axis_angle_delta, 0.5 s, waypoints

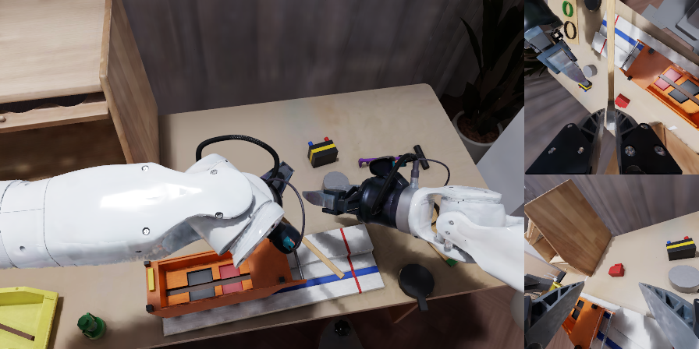R 437 -177 183, 58 67 -46, 38 -72 -58, 85. L 397 -55 253, 47 -22 -86, -50 73 -46, 11. Camera 88 -12 817, 54 -8 -84, -14 -99 0

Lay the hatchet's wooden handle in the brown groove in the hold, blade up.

right position: 8.7 -3.6 -6.0; rotation: -0.93 -0.06 -0.37 20.3; gripper: 8.6
left position: -3.5 8.7 -1.6; rotation: 0.41 0.38 0.83 35.0; gripper: 0.0
